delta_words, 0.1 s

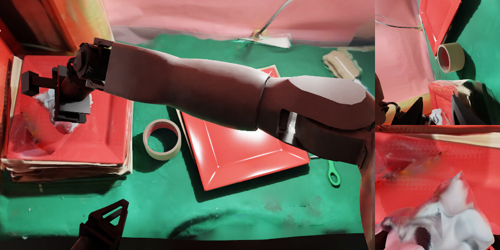R -286 855 352, -57 82 -7, -13 0 99, 75. L -126 803 114, 48 40 79, -24 92 -32, 31. Camera 946, 0 94 34, 100 0 0

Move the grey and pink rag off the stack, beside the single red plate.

R right 17 up 42 away 9 cw 2 close 5 L down 2 near 2 tipaway 0 close 1
